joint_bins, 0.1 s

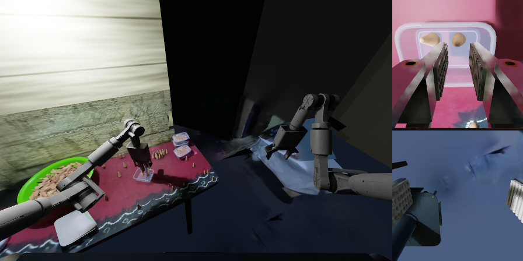R joints -59 79 119 -106 19 139 -2, 513 -415 198, 3 -1 -100, 0 -100 1, 81. L joints 38 93 -73 -70 -31 110 -33, 535 295 64, -2 0 -100, -13 -99 0, 20. Torso joints 77. Base. Camera 54 1 728, 79 0 -61, 0 -100 0

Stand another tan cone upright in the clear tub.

128 128 128 128 128 128 128 255 128 124 126 128 128 128 132 98 128 128 128 128
